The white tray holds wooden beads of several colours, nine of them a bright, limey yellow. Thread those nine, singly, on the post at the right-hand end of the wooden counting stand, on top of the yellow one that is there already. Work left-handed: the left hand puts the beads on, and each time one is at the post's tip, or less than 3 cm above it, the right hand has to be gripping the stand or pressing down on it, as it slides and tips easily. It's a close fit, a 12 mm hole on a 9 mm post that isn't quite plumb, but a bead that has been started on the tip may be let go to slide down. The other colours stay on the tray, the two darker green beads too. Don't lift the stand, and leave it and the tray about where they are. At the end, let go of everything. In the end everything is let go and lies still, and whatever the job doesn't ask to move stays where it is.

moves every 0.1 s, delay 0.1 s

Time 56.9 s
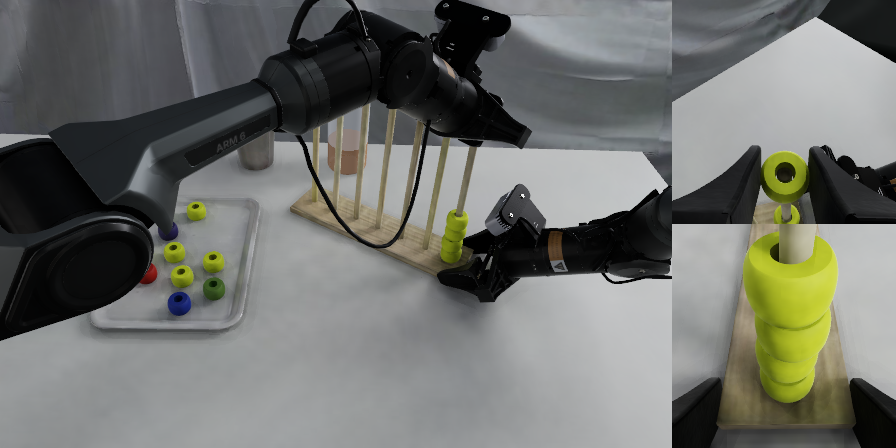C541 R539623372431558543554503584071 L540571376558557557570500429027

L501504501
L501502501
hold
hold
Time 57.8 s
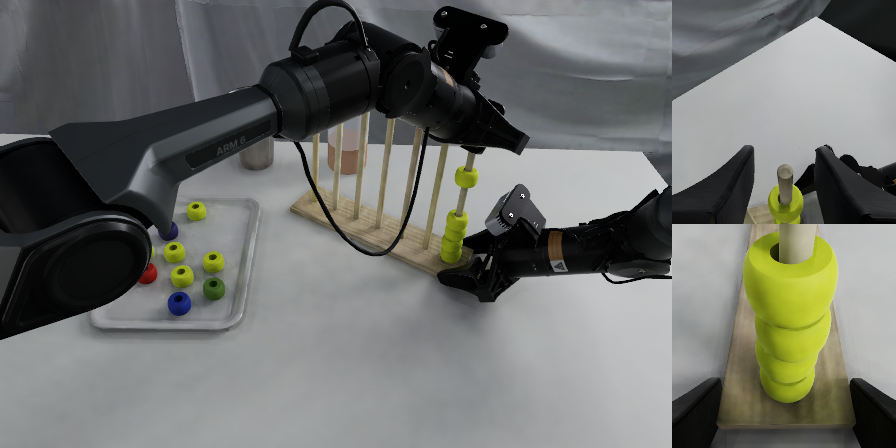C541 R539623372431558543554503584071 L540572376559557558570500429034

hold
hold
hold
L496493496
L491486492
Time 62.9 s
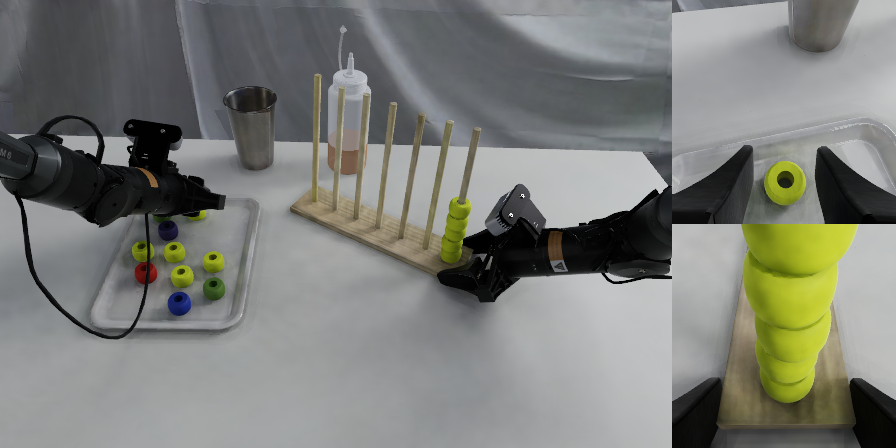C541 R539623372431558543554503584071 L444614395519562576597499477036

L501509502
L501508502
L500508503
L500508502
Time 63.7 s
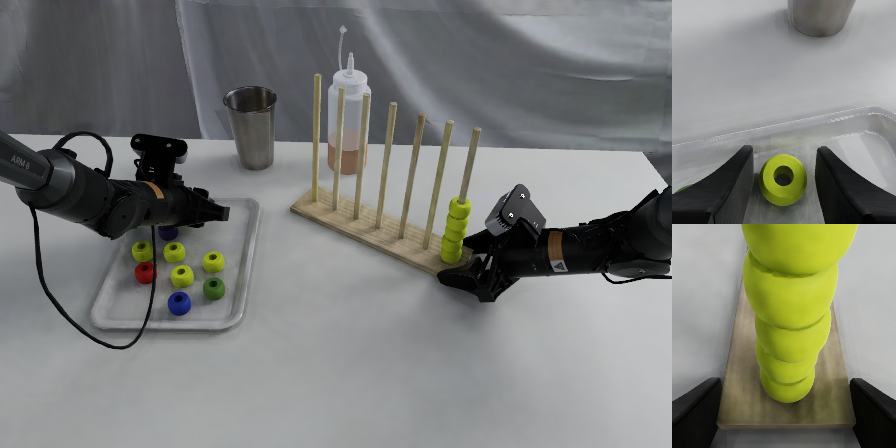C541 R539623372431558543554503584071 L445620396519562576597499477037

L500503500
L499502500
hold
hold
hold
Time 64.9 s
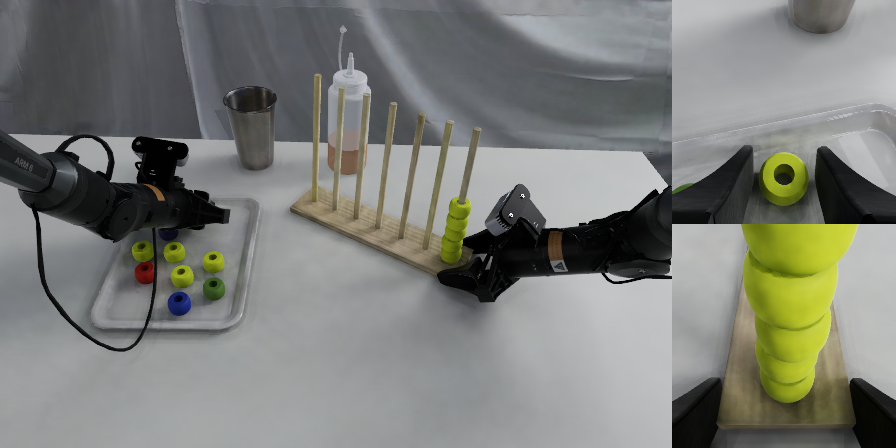C541 R539623372431558543554503584071 L445621396519562576597499477037

hold
hold
hold
L500500501500500500475
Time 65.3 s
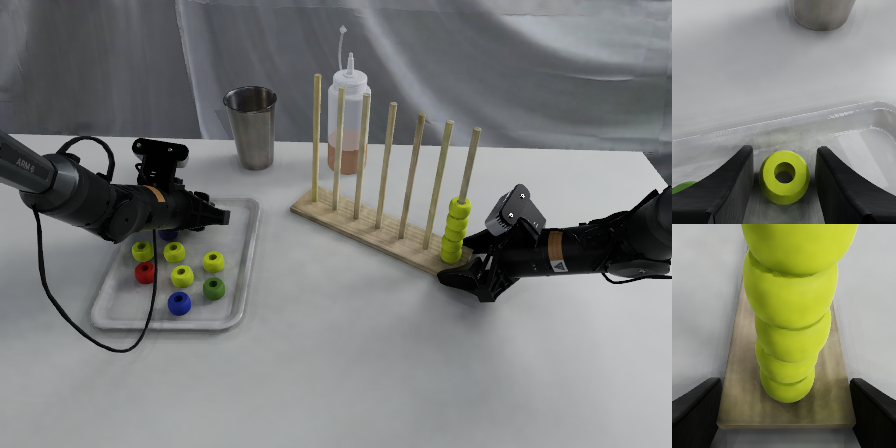C541 R539623372431558543554503584071 L445621396519562576597499477037

L500500500500500500475
L500500500500500500485
L500500500500500500485
L500500501500500500485
L500480500
L500460500
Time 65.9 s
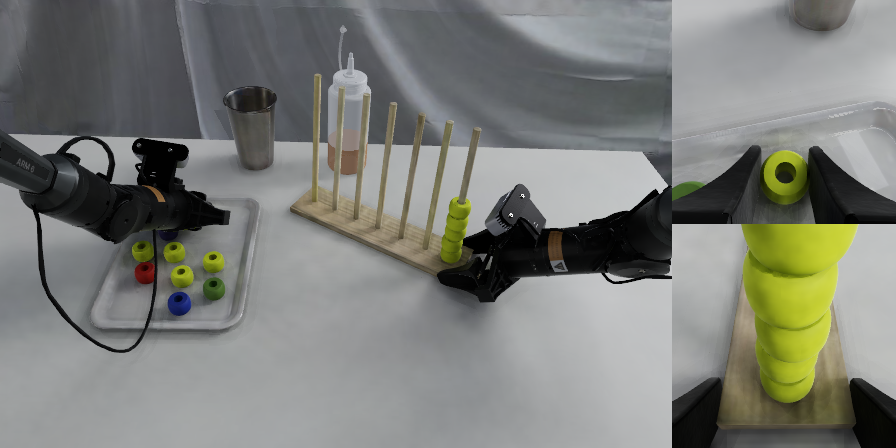C541 R539623372431558543554503584071 L445621396519563576597499477027

L514461496501501500490
L527468493504501500490
L538480489505502500490
L529490490503501500490
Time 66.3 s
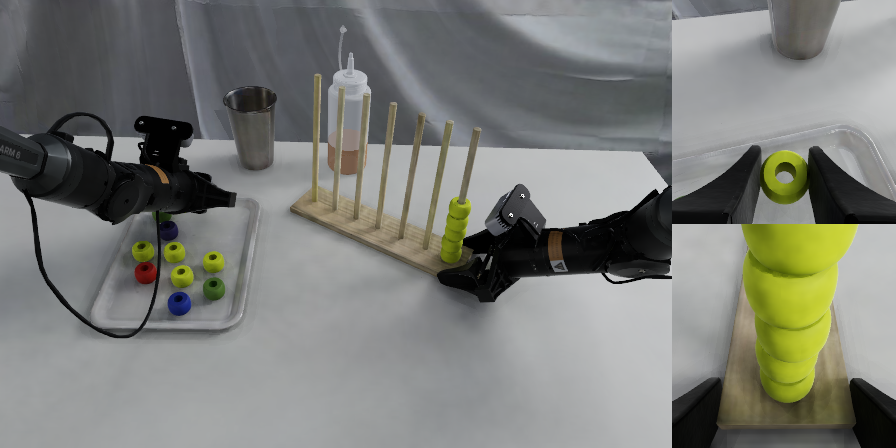C541 R539623372431558543554503584071 L452611394520561577597499475027

L529491489502503500490
L532488488502506500490
L538485487502508500490
L530488489501507499490
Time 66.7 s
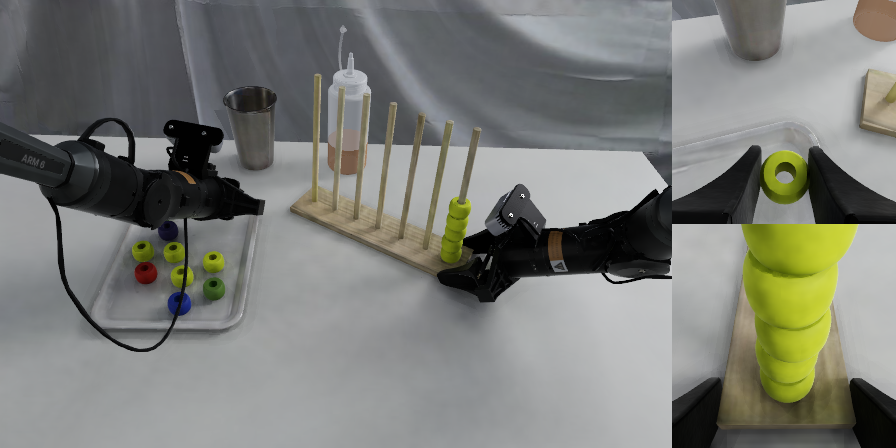C541 R539623372431558543554503584071 L462610390524560576595500470027

L535479487500508500490
L543469483500510500490
L552459481500512500490
L558454479501513499490
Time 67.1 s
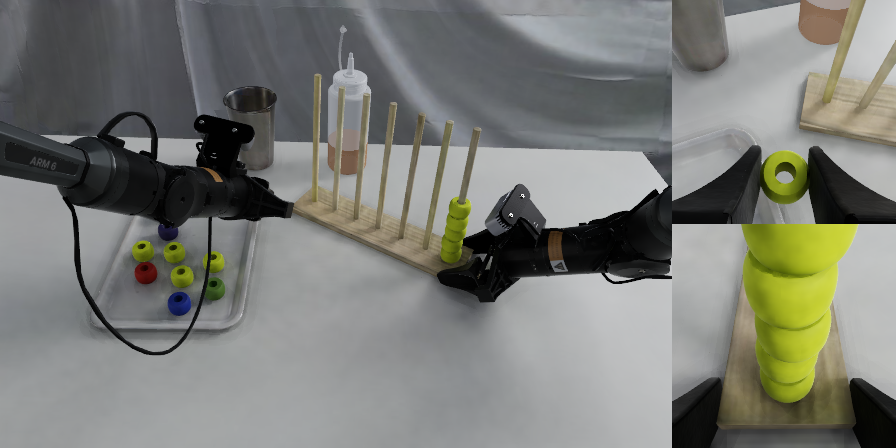C541 R539623372431558543554503584071 L476603385532560573592500460027

L558454478501513499490
L556456478501512500490
L555457477501512500490
L555456477501512500490
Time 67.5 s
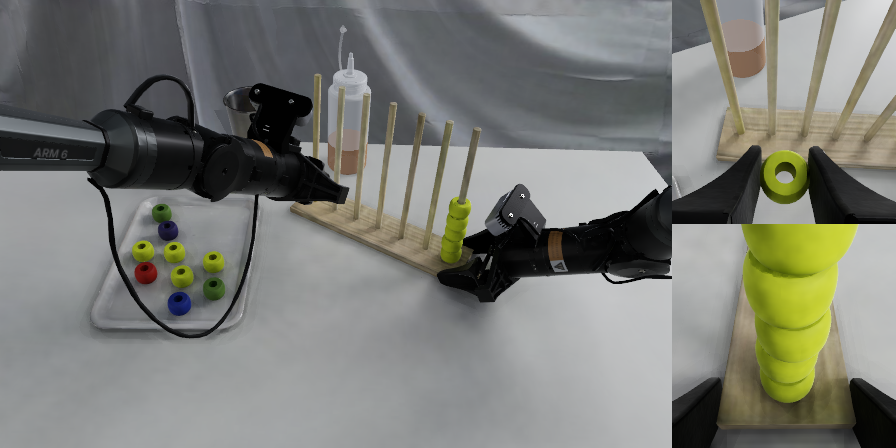C541 R539623372431558543554503584071 L493592379542559569586499448027

L555456478502512499490
L555455478502511499490
L555456478501511499490
L555460479500511500490
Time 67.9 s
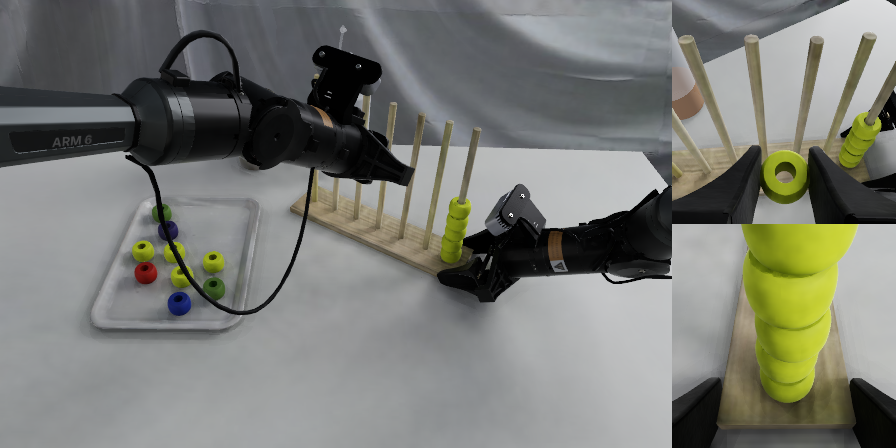C541 R539623372431558543554503584071 L515576371554556563577499436027

L555464484500510500490
L555465488500509501490
L540479500500505501490
L524491509
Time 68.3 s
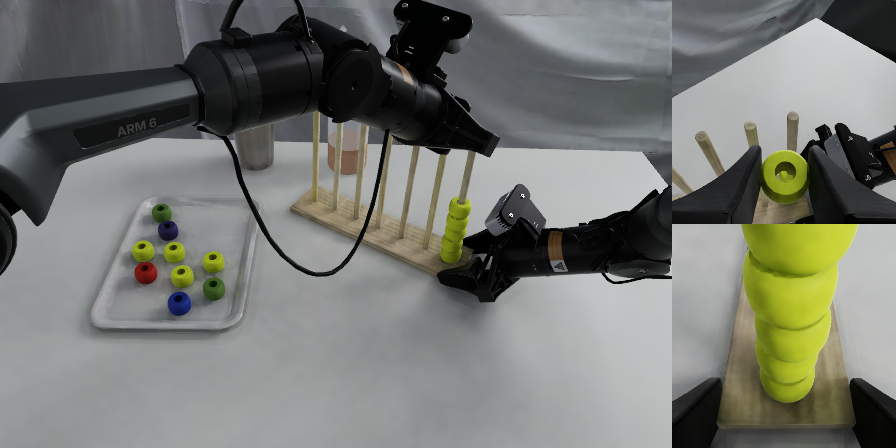C541 R539623372431558543554503584071 L532566368560555558570499428027

L512501514
L505503516499498502490
L503501513
L501498511
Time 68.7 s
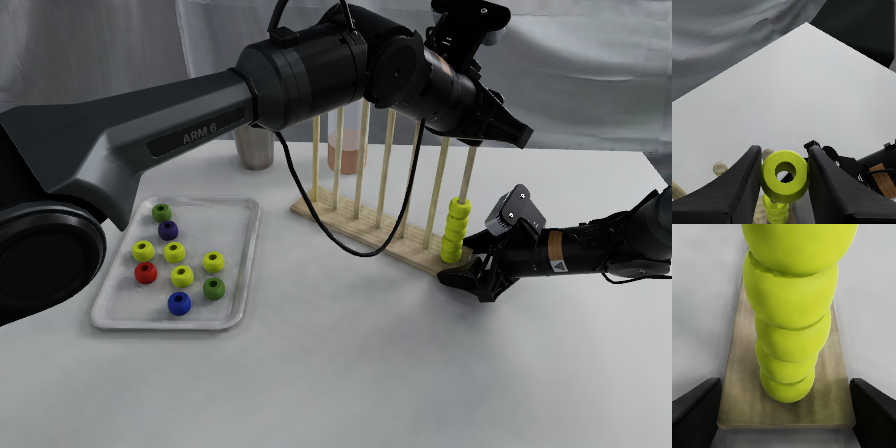C541 R539623372431558543554503584071 L539567371560556557569499427027

L501497510
L500497510
L500498510
L499498510
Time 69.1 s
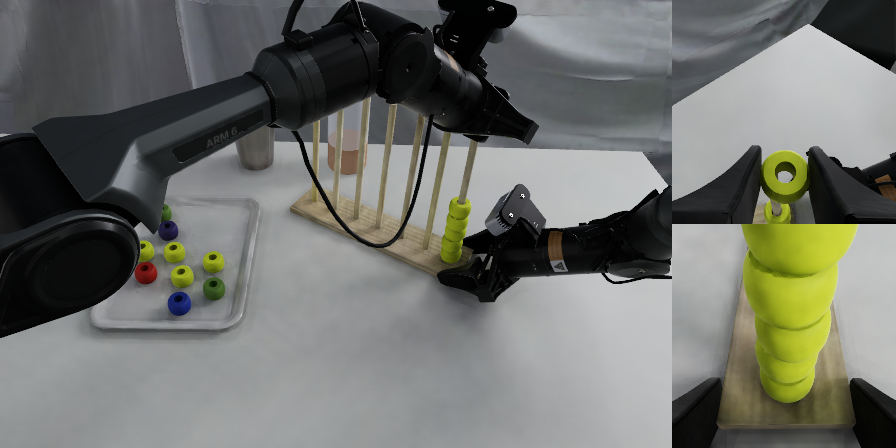C541 R539623372431558543554503584071 L541567374560556557569499428027

L498497507
L496497504
L496496502
L496496502
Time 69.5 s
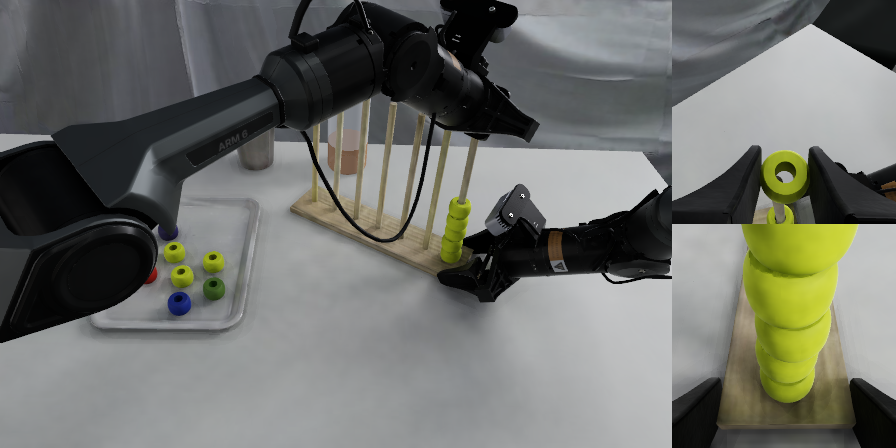C541 R539623372431558543554503584071 L541568375560556557569500428027

L496496502
L496496502
L497496502
L498496501
L499497500
hold
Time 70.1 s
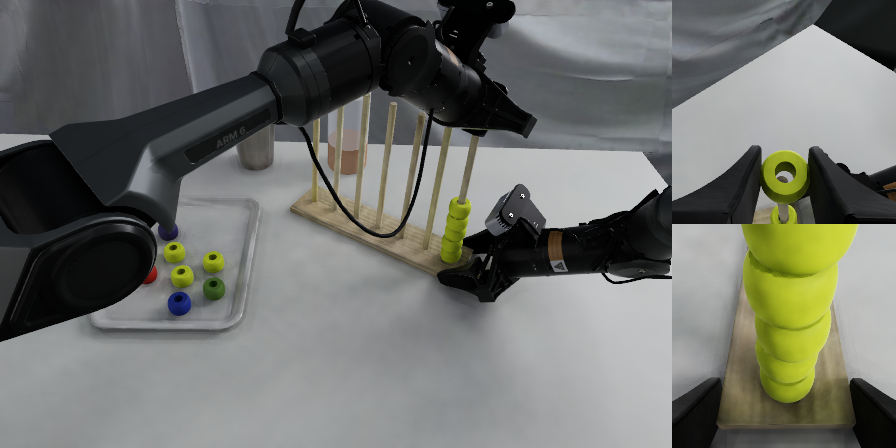C541 R539623372431558543554503584071 L540567376559557557570500428027

hold
L500501501
L500504502
L500507502
L500510502
L500511501
L501510501
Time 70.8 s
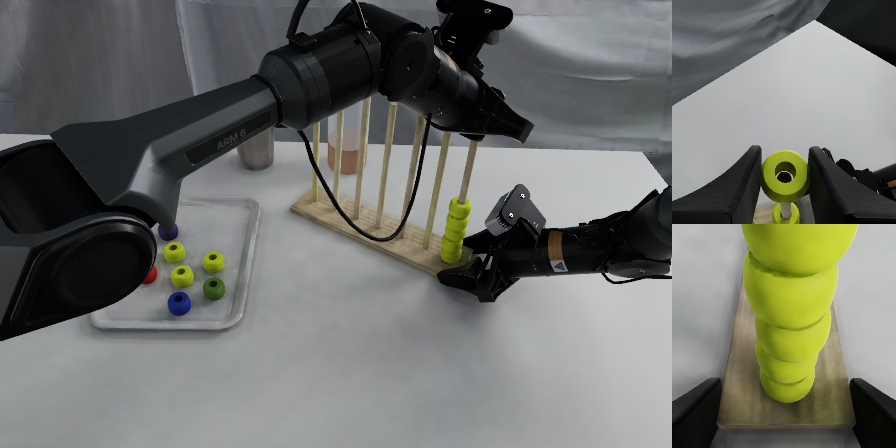C541 R539623372431558543554503584071 L540569376559558557570500428027

L501507501
L501504501
hold
L501498500
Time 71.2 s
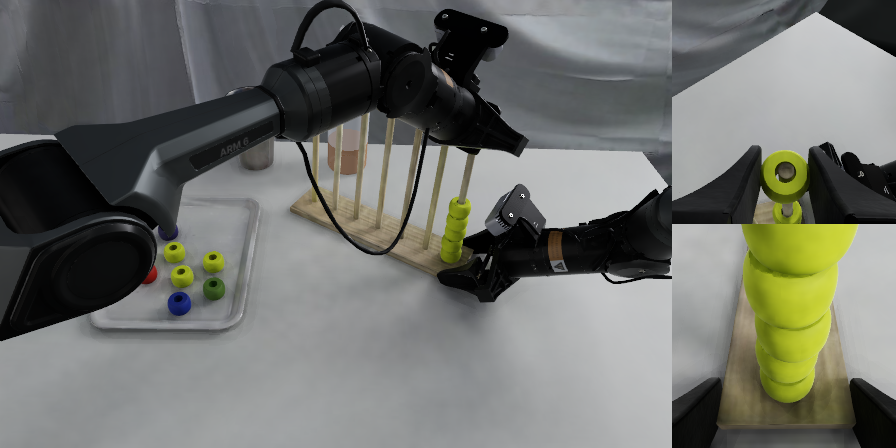C541 R539623372431558543554503584071 L540573376558558557570500428027

L500497500
L500496500
L501496500
L501497500
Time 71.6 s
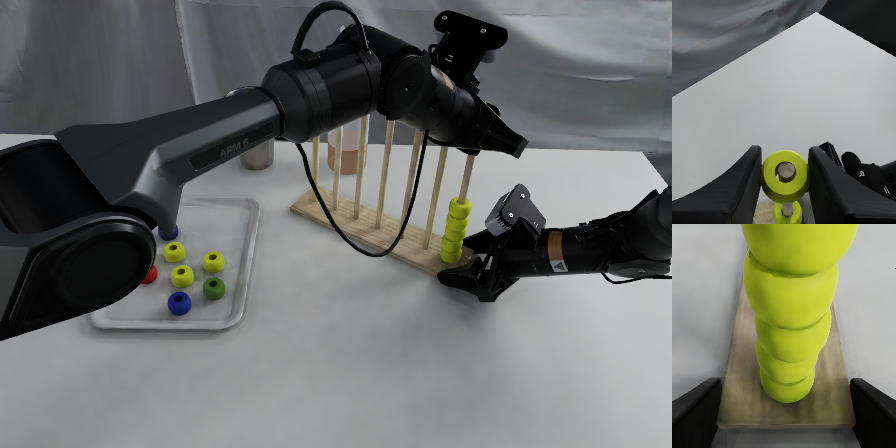C541 R539623372431558543554503584071 L540573376558558557570500428027

L500497500
L500497500
L500497500
hold
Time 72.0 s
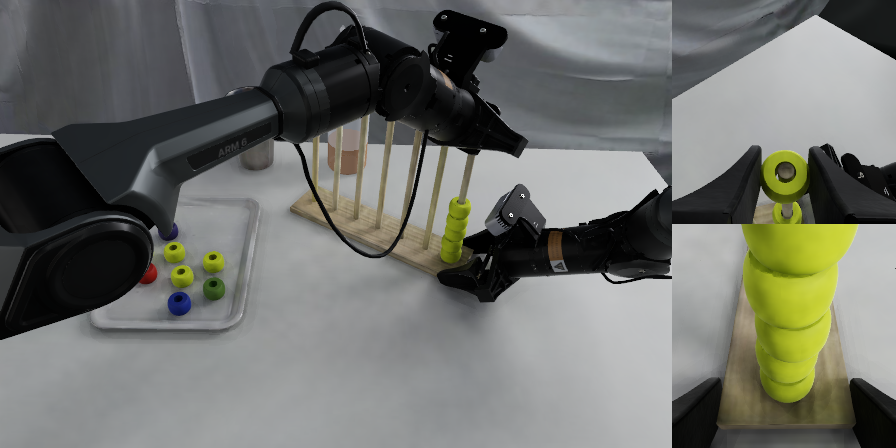C541 R539623372431558543554503584071 L540572376559557557570500428027

hold
hold
hold
L500501500499499500514
L500501500499499500505
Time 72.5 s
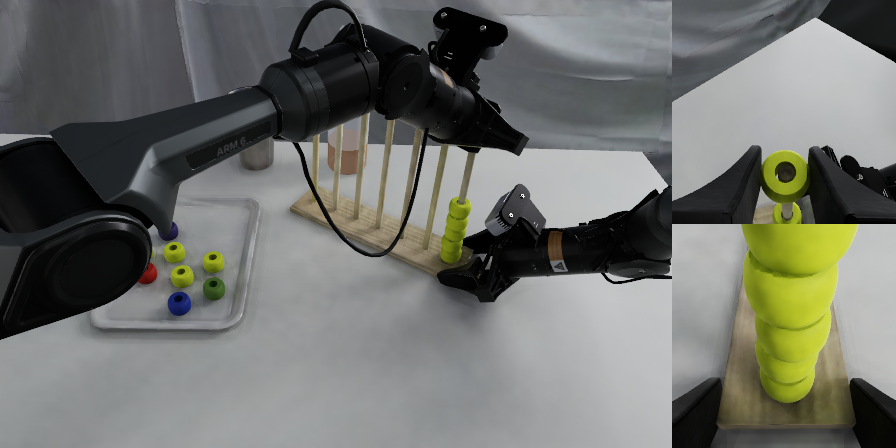C541 R539623372431558543554503584071 L540572376559556558570500428030

hold
hold
hold
hold
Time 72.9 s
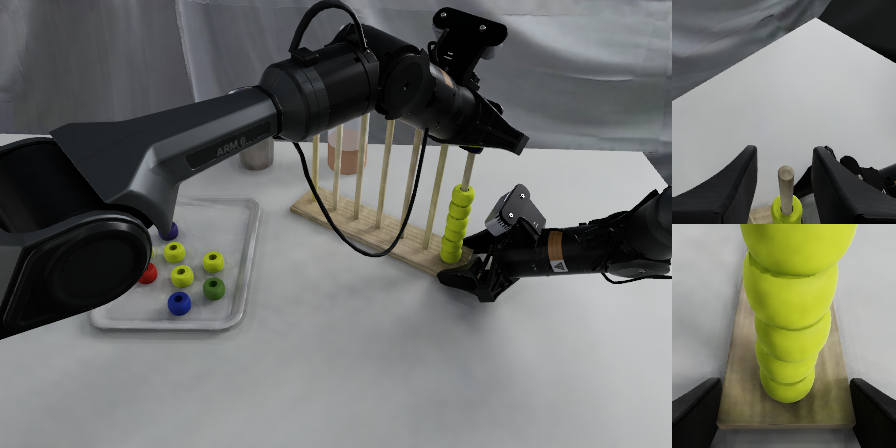C541 R539623372431558543554503584071 L540572376559556558570499429032

hold
L496494495
L492488491
L483481482500500500506
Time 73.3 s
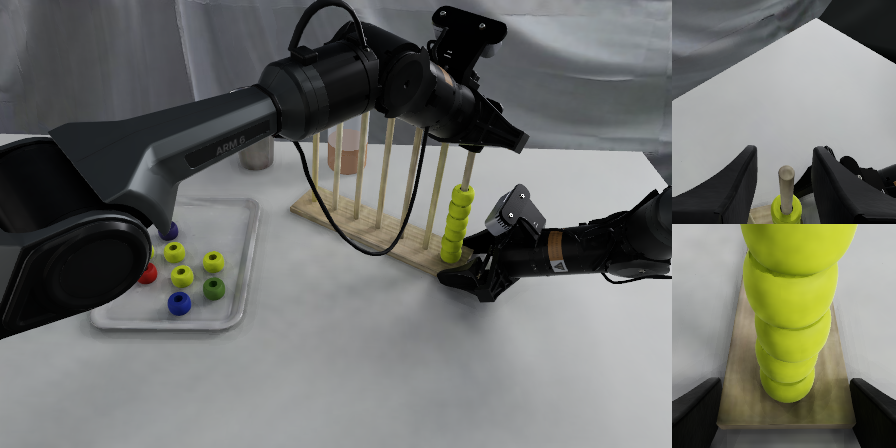C541 R539623372431558543554503584071 L539571375559557558570499429032

L476475476501501500506
L473473472
L473471472
L482480482
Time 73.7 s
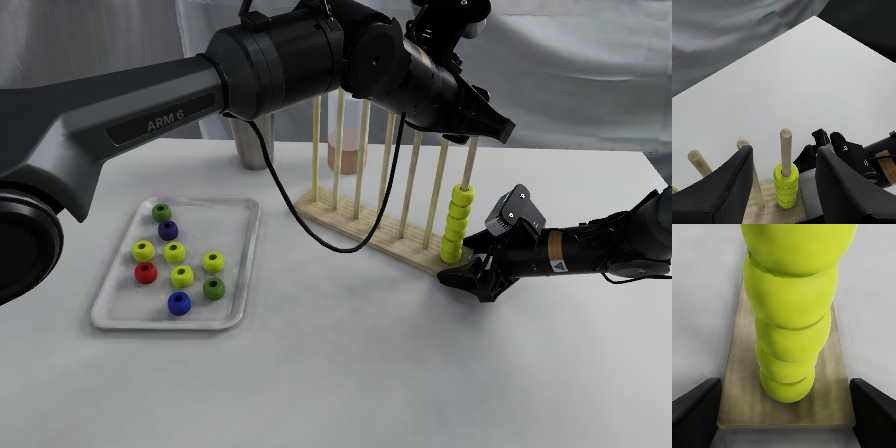C541 R539623372431558543554503584071 L531564368558558557570499429037

L492490491
L498498498
L500503500
hold
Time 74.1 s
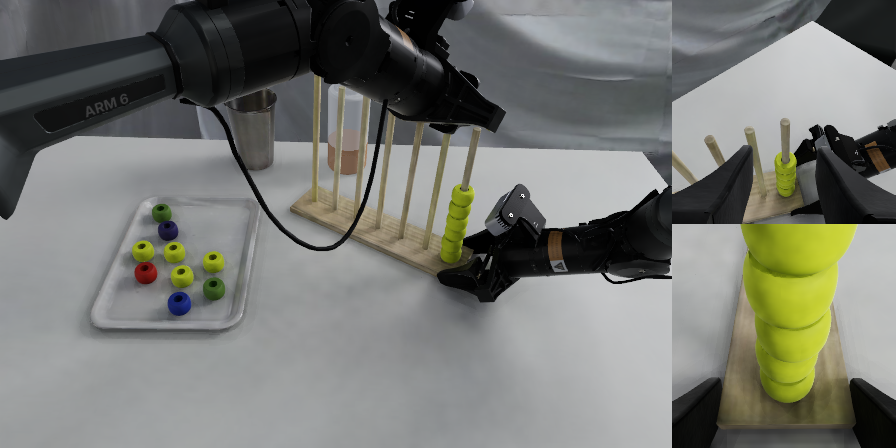C541 R539623372431558543554503584071 L528559365559557558570499429037

hold
hold
hold
hold
